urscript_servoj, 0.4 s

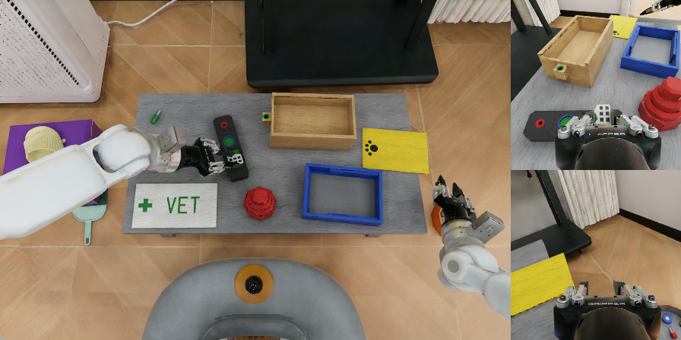R joints -38 8 -51 102 103 32 28, 448 -514 290, 80 -28 -53, -45 -87 -20, 40. L joints -5 -38 68 -94 -54 17 25, 495 48 344, 23 -68 -70, -96 -29 -3, 27. Camera 155 -4 1198, 34 0 -94, -1 -100 0
servoj([-0.6696, 0.1425, -0.8968, 1.7811, 1.8047, 0.5666, 0.4818]) # right
rq_move(155) # right
servoj([-0.0937, -0.6595, 1.1847, -1.6461, -0.9379, 0.2918, 0.4383]) # left
rq_move(186) # left

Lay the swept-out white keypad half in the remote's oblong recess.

servoj([-0.6676, 0.2031, -0.8900, 1.6353, 1.9196, 0.4564, 0.4381]) # right
rq_move(157) # right
servoj([-0.0927, -0.6959, 1.1972, -1.5705, -0.9395, 0.2744, 0.4993]) # left
rq_move(255) # left
